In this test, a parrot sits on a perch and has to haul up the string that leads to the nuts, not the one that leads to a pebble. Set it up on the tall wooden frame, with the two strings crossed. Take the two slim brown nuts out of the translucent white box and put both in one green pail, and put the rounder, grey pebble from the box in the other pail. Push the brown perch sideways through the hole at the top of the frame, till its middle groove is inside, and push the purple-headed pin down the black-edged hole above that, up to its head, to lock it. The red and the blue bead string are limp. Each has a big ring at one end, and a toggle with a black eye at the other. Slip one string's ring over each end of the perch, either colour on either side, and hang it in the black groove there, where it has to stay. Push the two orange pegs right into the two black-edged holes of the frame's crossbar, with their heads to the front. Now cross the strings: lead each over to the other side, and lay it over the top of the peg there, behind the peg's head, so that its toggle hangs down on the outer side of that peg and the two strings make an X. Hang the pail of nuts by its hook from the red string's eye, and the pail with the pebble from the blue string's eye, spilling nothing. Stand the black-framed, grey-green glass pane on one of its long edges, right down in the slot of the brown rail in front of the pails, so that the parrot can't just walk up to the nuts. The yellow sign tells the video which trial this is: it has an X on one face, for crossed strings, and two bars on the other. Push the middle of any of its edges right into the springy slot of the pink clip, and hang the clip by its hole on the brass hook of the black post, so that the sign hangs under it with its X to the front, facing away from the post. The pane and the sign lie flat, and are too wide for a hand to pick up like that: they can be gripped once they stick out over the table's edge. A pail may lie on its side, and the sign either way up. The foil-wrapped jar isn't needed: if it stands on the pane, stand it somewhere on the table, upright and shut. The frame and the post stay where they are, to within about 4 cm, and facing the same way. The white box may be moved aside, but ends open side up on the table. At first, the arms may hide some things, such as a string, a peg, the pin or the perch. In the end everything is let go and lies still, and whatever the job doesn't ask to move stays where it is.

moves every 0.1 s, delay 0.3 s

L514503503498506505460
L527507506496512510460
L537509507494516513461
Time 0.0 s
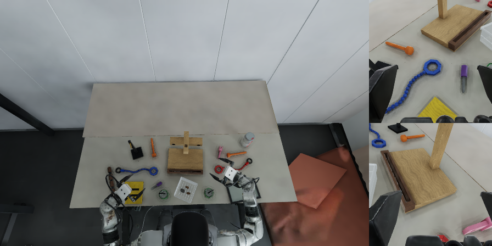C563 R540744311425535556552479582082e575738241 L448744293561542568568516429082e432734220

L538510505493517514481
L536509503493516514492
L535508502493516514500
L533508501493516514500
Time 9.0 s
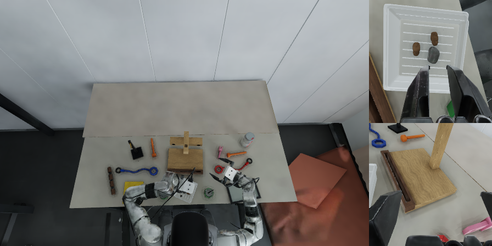C563 R540744311425535556552479582082e575738241 L499763284530594486468496405021e447722274

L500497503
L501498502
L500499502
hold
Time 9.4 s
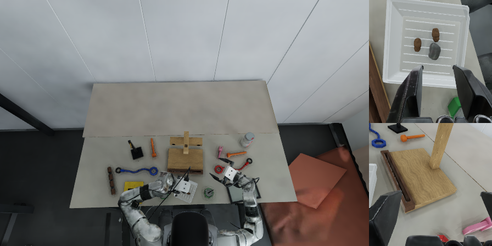C563 R540744311425535556552479582082e575738241 L497763285537592487469499405029e443723270

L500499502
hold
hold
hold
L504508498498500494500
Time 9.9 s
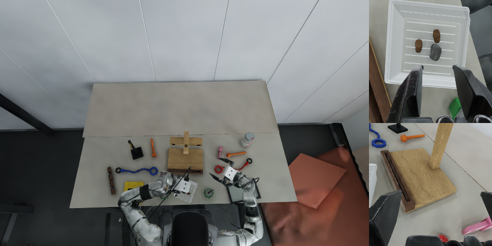C563 R540744311425535556552479582082e575738241 L497762285538592487469499405029e443724270

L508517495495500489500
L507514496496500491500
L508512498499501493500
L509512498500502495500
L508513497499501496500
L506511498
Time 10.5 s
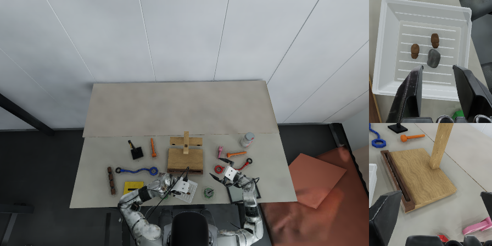C563 R540744311425535556552479582082e575738241 L499767284546587483470498405029e442728267

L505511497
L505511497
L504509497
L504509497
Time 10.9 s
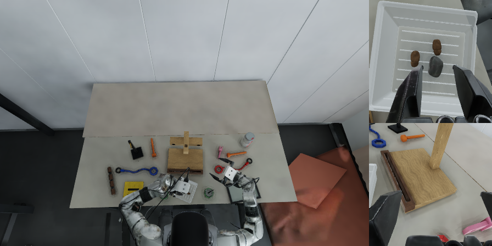C563 R540744311425535556552479582082e575738241 L501771283550585482469498405029e443730266

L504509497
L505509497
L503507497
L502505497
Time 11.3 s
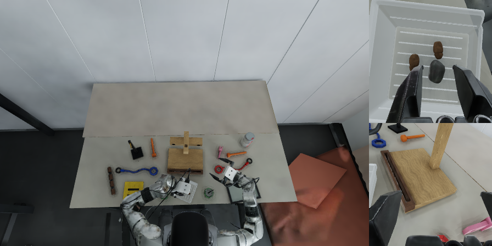C563 R540744311425535556552479582082e575738241 L503773283550585483470498405029e444732266

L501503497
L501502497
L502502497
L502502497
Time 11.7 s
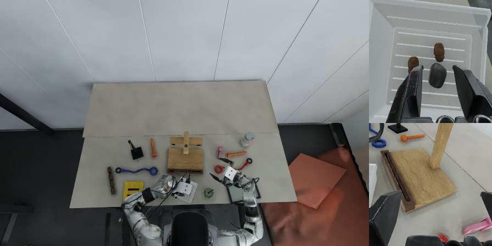C563 R540744311425535556552479582082e575738241 L503775283549585483470498405029e445733266

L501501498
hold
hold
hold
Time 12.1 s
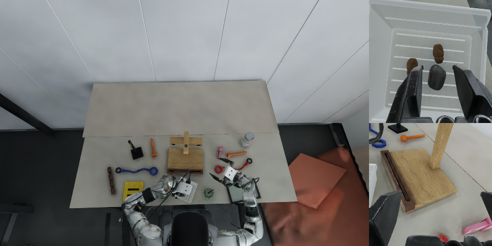C563 R540744311425535556552479582082e575738241 L504775282549585482469498405029e445733266

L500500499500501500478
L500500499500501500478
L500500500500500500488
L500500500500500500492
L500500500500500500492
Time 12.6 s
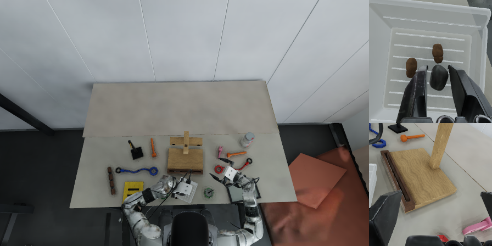C563 R540744311425535556552479582082e575738241 L504776282549585482469498405017e445733266

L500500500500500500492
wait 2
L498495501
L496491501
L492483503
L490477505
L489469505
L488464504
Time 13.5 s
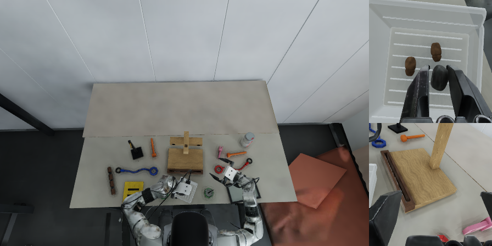C563 R540744311425535556552479582082e575738241 L503774282549586482468498405015e444732266

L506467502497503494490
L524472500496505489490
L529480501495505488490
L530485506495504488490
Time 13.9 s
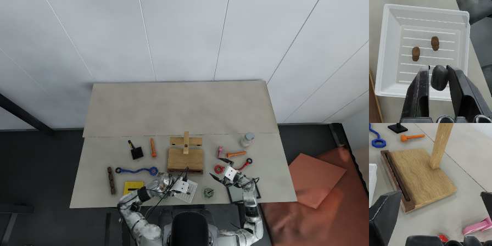C563 R540744311425535556552479582082e575738241 L499765284549586482468499405015e442728267

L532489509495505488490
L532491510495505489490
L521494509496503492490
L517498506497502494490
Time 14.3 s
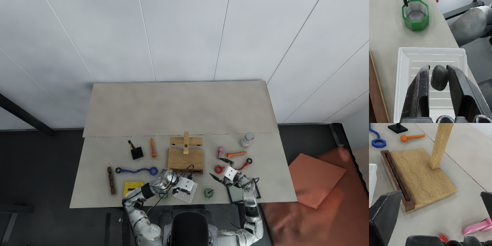C563 R540744311425535556552479582082e575738241 L510758284558577473461498408015e447729270

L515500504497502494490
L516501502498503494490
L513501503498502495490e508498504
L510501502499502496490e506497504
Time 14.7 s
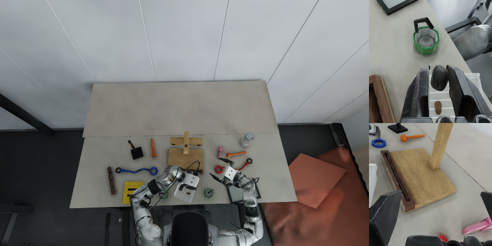C563 R540744311425535556552479582082e575738241 L518757285564569467457497410015e454731273

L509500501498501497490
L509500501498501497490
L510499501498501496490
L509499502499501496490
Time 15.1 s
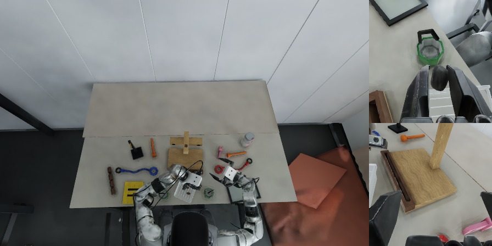C563 R540744311425535556552479582082e575738241 L522758285567565464454498411015e457732274

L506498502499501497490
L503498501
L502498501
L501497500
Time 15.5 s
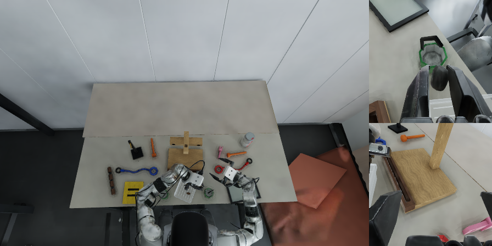C563 R540744311425535556552479582082e575738241 L525759285568562461453498412015e459732274

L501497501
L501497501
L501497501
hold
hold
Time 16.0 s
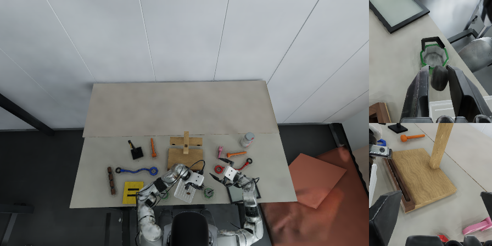C563 R540744311425535556552479582082e575738241 L526759286569561461453497412015e460733274

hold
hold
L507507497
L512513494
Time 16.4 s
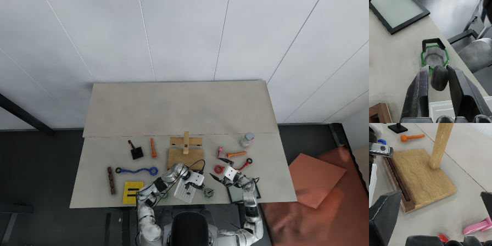C563 R540744311425535556552479582082e575738241 L526758286569561461452498412015e460732274

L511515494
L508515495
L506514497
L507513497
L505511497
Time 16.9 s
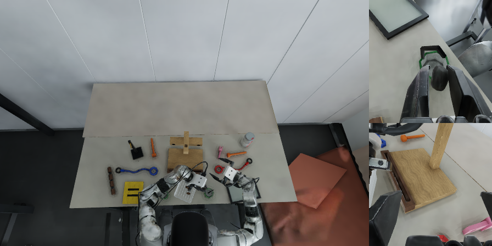C563 R540744311425535556552479582082e575738241 L529761284569560460452497412015e462734274

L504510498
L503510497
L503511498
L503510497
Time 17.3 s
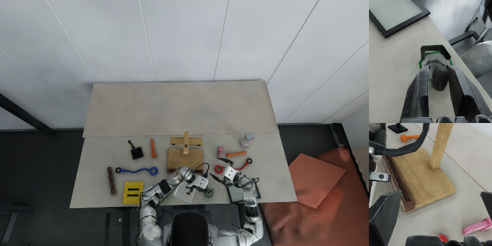C563 R540744311425535556552479582082e575738241 L531764283569560460452497412015e464735273

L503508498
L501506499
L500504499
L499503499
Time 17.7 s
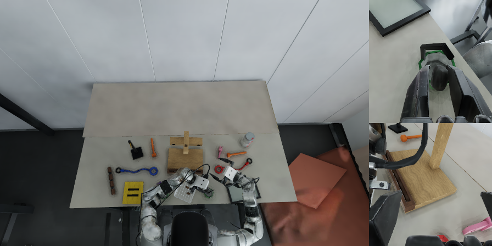C563 R540744311425535556552479582082e575738241 L532767282569561461452497412015e465736273

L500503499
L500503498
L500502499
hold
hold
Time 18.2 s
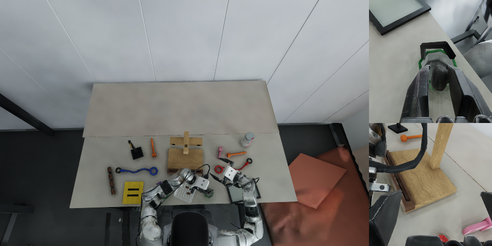C563 R540744311425535556552479582082e575738241 L533767282569561461453497412015e465737273

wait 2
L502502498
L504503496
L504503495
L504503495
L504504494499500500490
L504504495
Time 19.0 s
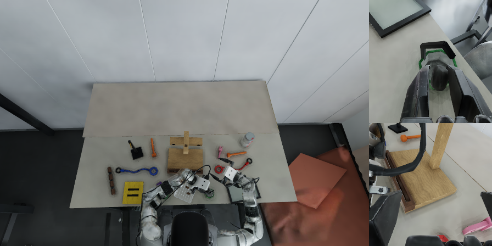C563 R540744311425535556552479582082e575738241 L534767281569561461452498412015e465737272

L501504497
L499504498
L498504499
L498504499
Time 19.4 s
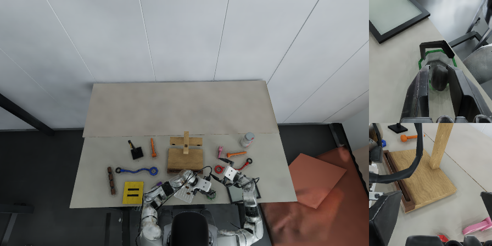C563 R540744311425535556552479582082e575738241 L536767280570560461452499412015e466738272

L498504499
L498504499
L498504499
L498504499
L499504499
L498504499
L498504499
L498504499
L498504499
L499500499498498500490
L499496499498497499490
L500493498497497498490
L500492499498497498490
L503492498499498497490
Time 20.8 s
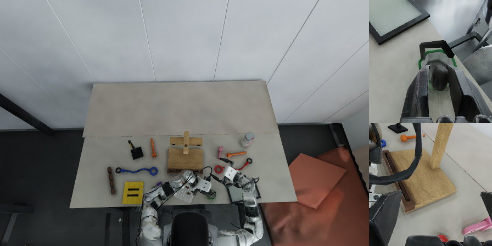C563 R540744311425535556552479582082e575738241 L536767280571559462453499412015e466738272

L505492498
L506494497
L507495497
L506496497
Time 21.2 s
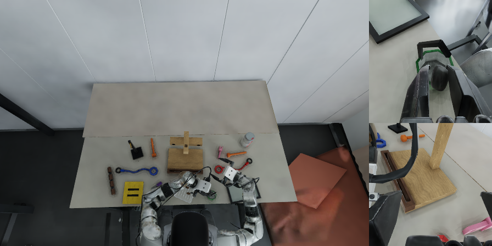C563 R540744311425535556552479582082e575738241 L536767279572559462455497411015e465739271

L504496498
L502495499
L502495500
L502495500
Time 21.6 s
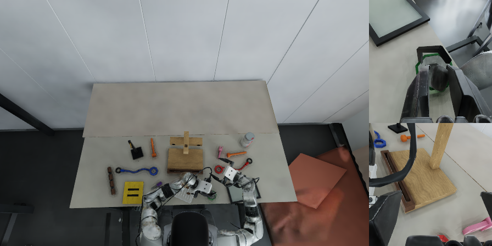C563 R540744311425535556552479582082e575738241 L537767278572558463456497410015e466739271

L502496500
L502496500
L502496501
L501496501
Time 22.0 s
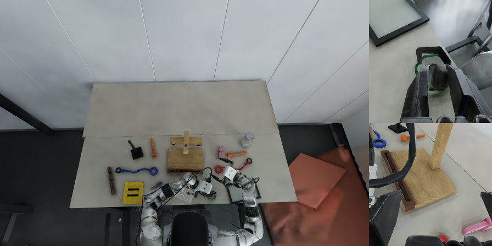C563 R540744311425535556552479582082e575738241 L537767278572558463456497410015e466739271

L501497501
hold
hold
hold
